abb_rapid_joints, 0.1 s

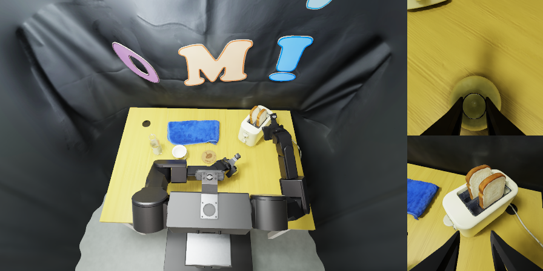R joints -20 33 3 -105 -40 3 69, 498 -310 264, 76 20 -61, 25 -97 0, 37. L joints 42 -7 -92 88 46 33 -45, 362 -141 47, 38 -47 -79, -80 -60 -2, 27. Camera -177 4 1264, 53 2 -85, 2 -100 -1
T_ROB_R: MoveAbsJ [-20.3,33.2,2.6,-104.5,-39.8,3.2,68.6], vmax, fine, tool0;
T_ROB_R: g_MoveTo 37.4;
T_ROB_L: MoveAbsJ [42.3,-7.1,-91.6,88.2,45.9,32.5,-44.6], vmax, fine, tool0;
T_ROB_L: g_MoveTo 27.4;

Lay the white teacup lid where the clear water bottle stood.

T_ROB_R: g_MoveTo 37.2;
T_ROB_L: MoveAbsJ [42.2,-7.1,-91.7,87.8,46.1,31.9,-44.2], vmax, fine, tool0;
T_ROB_L: g_MoveTo 23.2;
